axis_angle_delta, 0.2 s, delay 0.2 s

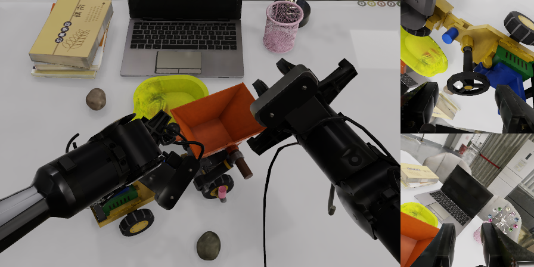R 387 -146 298, 91 36 -18, 40 -74 54, 26. L 343 66 159, 47 13 -87, -74 60 -31, 61. Camera 6 -37 726, 56 -1 -83, -1 -100 0

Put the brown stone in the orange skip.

right position: 0.0 0.0 0.0; rotation: -0.85 0.52 -0.07 0.1; gripper: 2.6
left position: -0.1 -0.1 0.1; rotation: -0.61 0.07 0.79 1.9
